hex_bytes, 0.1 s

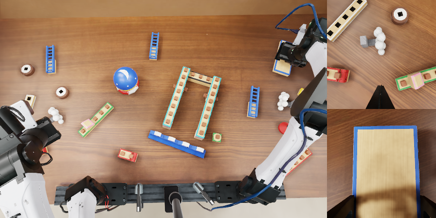R 512 740 466, 18 88 43, 93 -1 -37, 63. L -350 590 129, -30 82 48, 84 0 54, 0. Camera 780, 0 95 30, 100 0 0

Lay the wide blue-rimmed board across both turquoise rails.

810800801800800800C3F800800800800800800FFF
